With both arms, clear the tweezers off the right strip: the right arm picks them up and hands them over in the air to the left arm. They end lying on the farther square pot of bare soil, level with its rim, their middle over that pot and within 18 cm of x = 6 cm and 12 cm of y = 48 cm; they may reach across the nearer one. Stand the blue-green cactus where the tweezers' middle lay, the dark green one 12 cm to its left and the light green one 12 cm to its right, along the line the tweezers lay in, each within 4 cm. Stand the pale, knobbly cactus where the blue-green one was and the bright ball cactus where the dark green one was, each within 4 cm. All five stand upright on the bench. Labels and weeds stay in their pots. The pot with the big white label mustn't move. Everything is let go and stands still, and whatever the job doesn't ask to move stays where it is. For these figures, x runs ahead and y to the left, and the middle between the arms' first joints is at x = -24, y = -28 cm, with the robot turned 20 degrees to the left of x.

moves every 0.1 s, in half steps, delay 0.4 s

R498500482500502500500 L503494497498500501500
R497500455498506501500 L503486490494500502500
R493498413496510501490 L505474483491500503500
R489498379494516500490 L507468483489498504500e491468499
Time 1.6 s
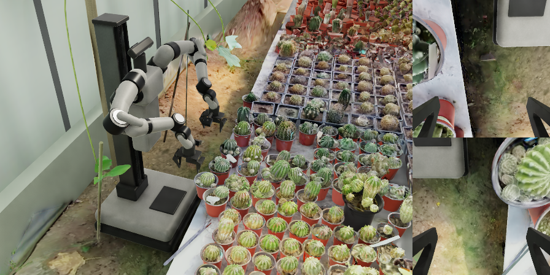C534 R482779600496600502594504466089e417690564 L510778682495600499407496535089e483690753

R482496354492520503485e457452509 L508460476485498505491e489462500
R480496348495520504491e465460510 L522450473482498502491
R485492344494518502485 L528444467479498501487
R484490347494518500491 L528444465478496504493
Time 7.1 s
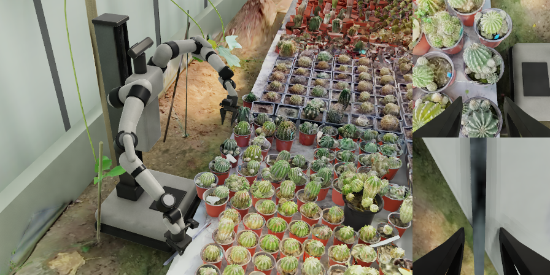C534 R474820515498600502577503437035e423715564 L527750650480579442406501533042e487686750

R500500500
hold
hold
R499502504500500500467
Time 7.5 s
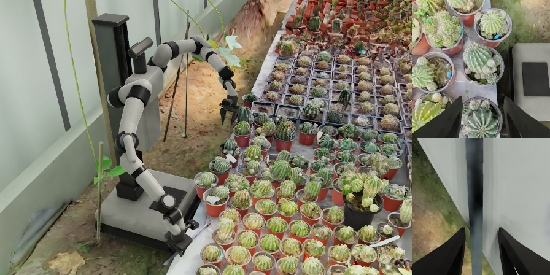C534 R475821515498600502577503437033e424716564 L527750650480579442406501533042e487686750

R499502504500500500466
R499502503500500500480
R501502502500500500490
R498500501500500500490
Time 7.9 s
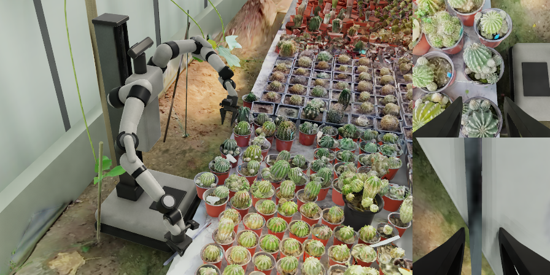C534 R475821515498600502577503437027e424716564 L527750650480579442406501533042e487686750

R498500501500500500490
R497488499
R497474499
R493456492
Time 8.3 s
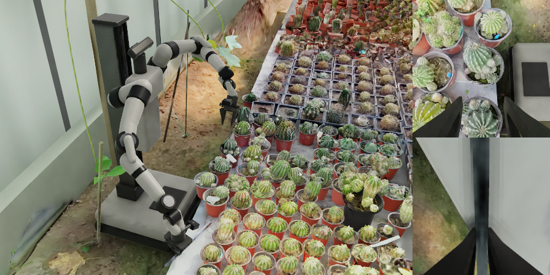C534 R475821515498600502577503437011e423716564 L527750650480579442406501533042e487686750

R491438480
R495452480
R496478489
R496498499
R494500502
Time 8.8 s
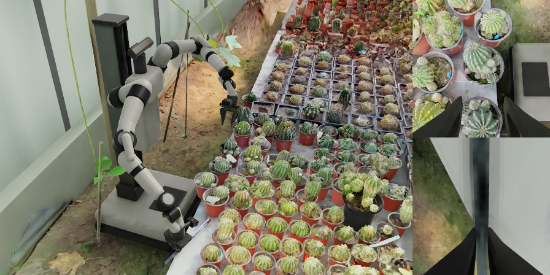C534 R474817516499600503578503437011e422713563 L527750650480579442406501533042e487686750

R494500502
R494500502
hold
hold
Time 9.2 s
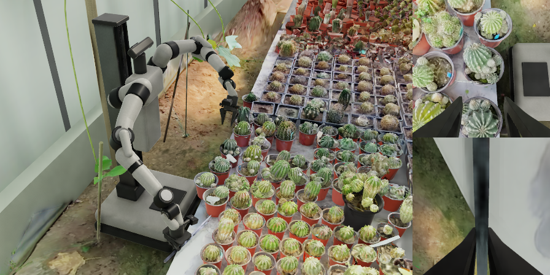C534 R474812513500600501578501437011e420709562 L527750650480579442406501533042e487686750

hold
hold
hold
hold
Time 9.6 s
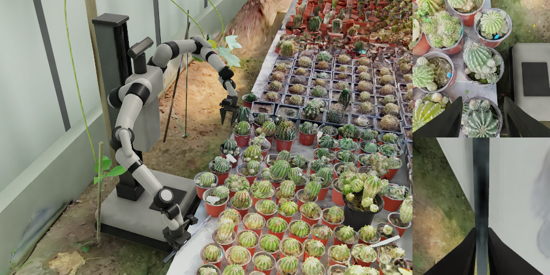C534 R474812513499600502577502437011e420709562 L527750650480579442406501533042e487686750

R501480502
R501462502
R504422499
R505386490
R511360496
R511354502
R516364528
R524372544
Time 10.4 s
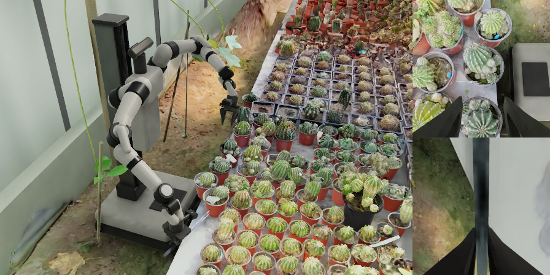C534 R473805517497600504578505437011e417703562 L527750650480579442406501533042e487686750

R537394574497492499490
R545410590497486497490
R548440606499482496490
R550458610499484496490
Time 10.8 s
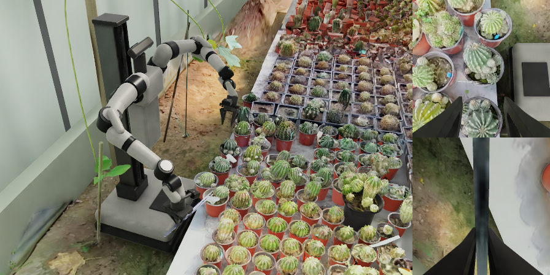C534 R476779521497600503577504437011e410687563 L527750650480579442406501533042e487686750

R550474616497486499490
R554480621497484499490
R563484628499482496490
R561484625499484496490
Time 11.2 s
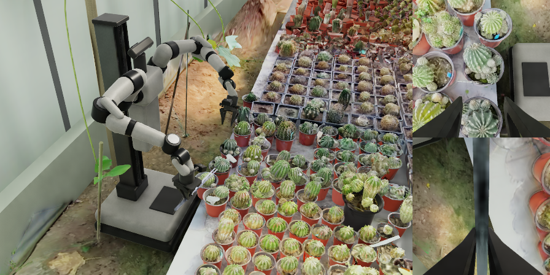C534 R484764540498600502583503444011e407678565 L527750650480579442406501533042e487686750

R559484623499484498490
R560484627499482498490
R559486623499482496490
R559486623499484496490
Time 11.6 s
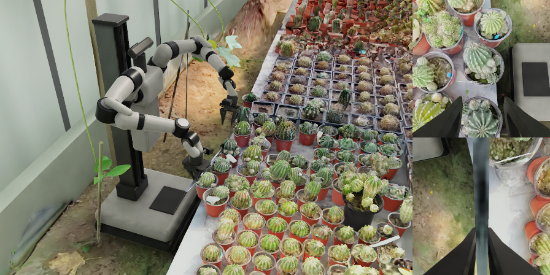C534 R493761564498600502587502451011e412679565 L527750650480579442406501533042e487686750

R549486602499486496490
R543486585499488496490
R529490551499492496490
R519492529
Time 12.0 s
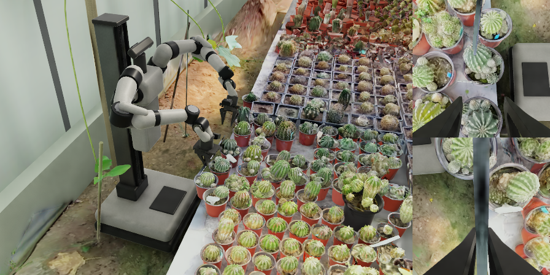C534 R503759588498600501591502459011e424684566 L527750650480579442406501533042e487686750

R512496509
R508496497
R505498496
R504498494
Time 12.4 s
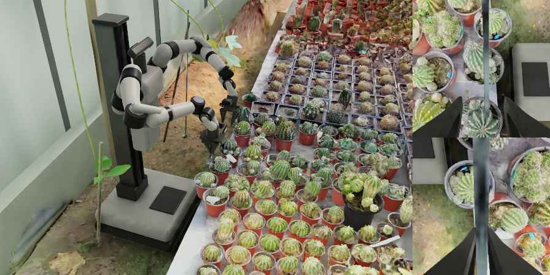C534 R510758604499600502594502467011e435687568 L527750650480579442406501533042e487686750

R504498494
R504496494
R505498496
R503498497
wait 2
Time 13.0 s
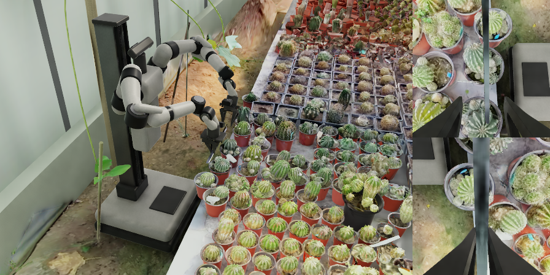C534 R510757605499600501594501467011e436687569 L527750650480579442406501533042e487686750

hold
L496516489500500500492
L492530477500500500492
L488540472501500502490
L488544477503500501495
L490536484503500501494
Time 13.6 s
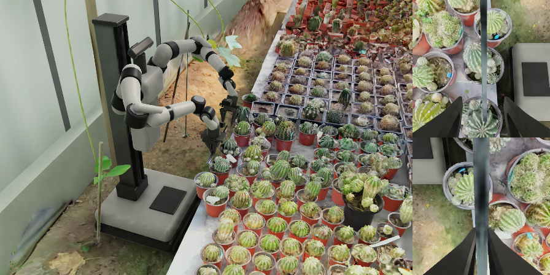C534 R510757604500600501594501466011e436687569 L527750650480579442406501533041e488687749

L492526490
L499514498502498499472
L499510503502498499474
L499506504503498501487
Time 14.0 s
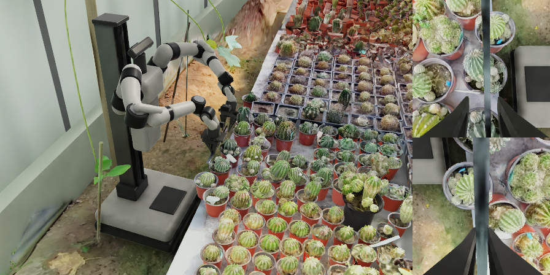C534 R510757604500600501594501466011e436687569 L526755645480578441406501534029e491691747

L499506504503500501495
L499506504502500499495
L499506504502498499495
L499506504
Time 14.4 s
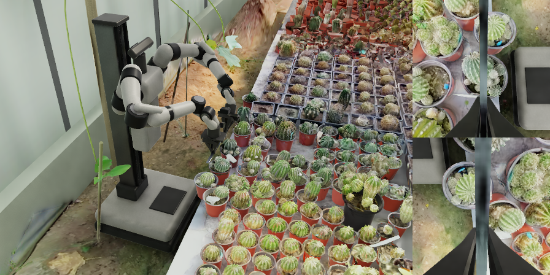C534 R510757604500600501594500466011e436687569 L525757643480578441406501534006e492693746

L499504503
L499504503
hold
hold
hold
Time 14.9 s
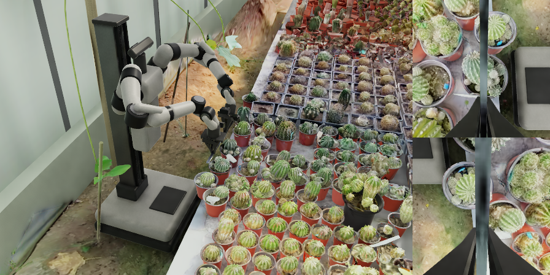C534 R510757604500600501594501466011e436687569 L525758643480578441406501533006e492693746

R500500500500500500524
R500500500500500500524
R500500500500500500521
L501492496
L501492496
L501494496
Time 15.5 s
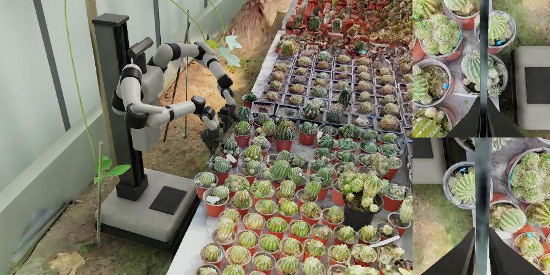C534 R510757604499600501594501466013e436687569 L525758643480579441406501533006e492693746

hold
R500500500500500500526 L505498515
R500500500500500500526 L510498535500498500495
R500500500500500500516 L525498572502492499495
L536496595502490499495
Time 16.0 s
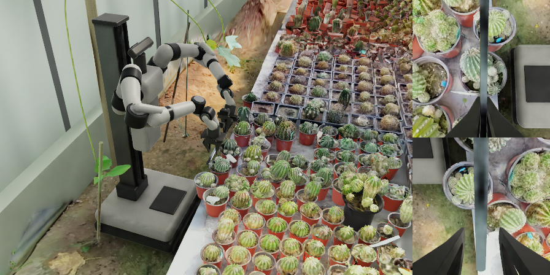C534 R510757604499600501594501466034e436687569 L524759644480579443406500533006e491692746

L544494618502488499495
L549492625500488500495
R500506500502498499500 L558496634503476497495
R497512499506498498500 L560498634502464495495
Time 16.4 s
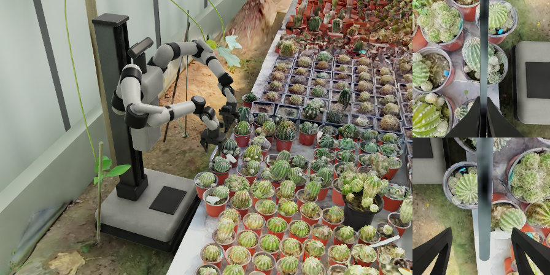C534 R510757604499600501594501466059e436687569 L527759650482579442405501531006e489690749

R495520498510498499505 L557498626502458493495
R489530493510498499505 L560500627504454492495
R485538495514496497507 L562500627504454492495
R484542497515494495505 L560502627502454495495
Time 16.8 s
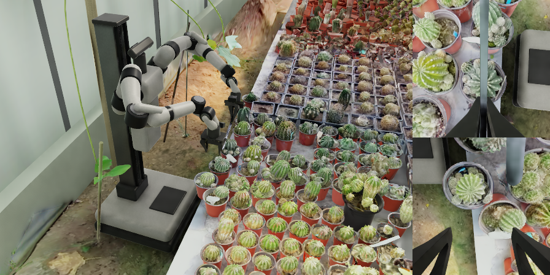C534 R510758604500600501594501467060e436687568 L537757676490580440402503520006e478682757

R482548491518494496508 L560502627502454495495
R480554492521494495506 L559500625504454492495
R481552490520496495508 L559500623504454492495
R479550488518498496505 L559500623502454493495
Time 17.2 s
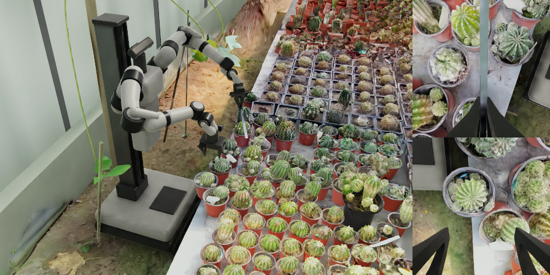C534 R509763604502600509595501470066e432691566 L549757700513580442401508490006e470676760

R483542493516496497506 L559504625502452493495
R487538488514498497500 L559506625504452492495
R490532489511498496505 L565516617504450492495
R493526492509500497500 L569528609503448490495
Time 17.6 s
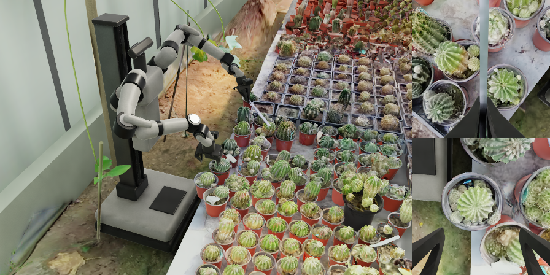C534 R506772603505597523597501475076e425695564 L561757724534580450409513460006e467674761

R494518494506500498500 L567554587500466494495
R498512494 L563574575499482498495
R501506496 L552580556498490501495
R502504495 L541578532498494501495
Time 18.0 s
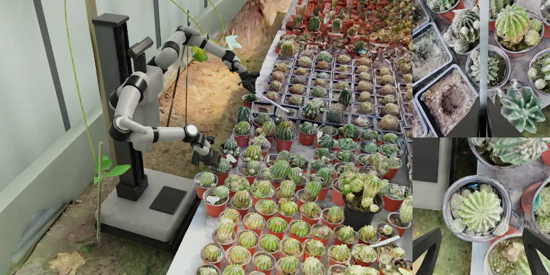C534 R504779603506595532598501478082e421697563 L573759750553578468430520431006e470678761

R501502496 L529558509
R501502497 L520540502
R501502497 L512514498
L507498502
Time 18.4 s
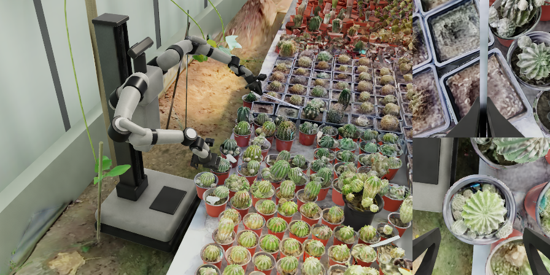C534 R503780603506594534598501478082e420698563 L585771766559577478442522422006e480690758

L503494503
L503494503
L503494503
L503494503
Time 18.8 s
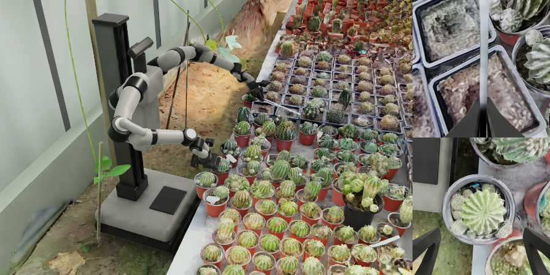C534 R503781602507594534598501478082e420698563 L588780766558578476441520422006e484698756

L503494503
L501496502
hold
hold
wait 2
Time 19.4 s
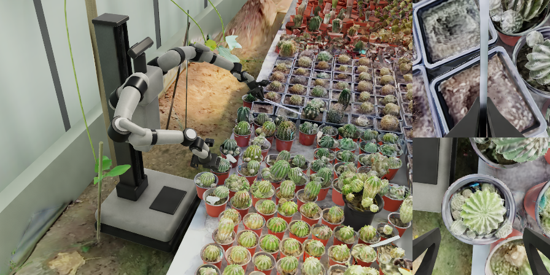C534 R503781602507594534598501478082e420698563 L588779766559577476441521422006e484698756

R501516504502502499500 L515516505505498496495
R503532509502504499500 L527532511510498492495
R502550518 L530544513512498492495
R504556528501502502500 L520558502511502494495
R499552528 L512556498
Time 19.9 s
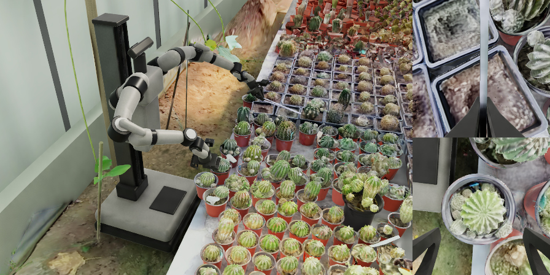C534 R503781602507594534597500477082e421699563 L588779767559577477442522422006e484699756

R496546525 L506548500
R499530515 L501538497
R498522513 L501530496
R495512510501500502460 L498520494
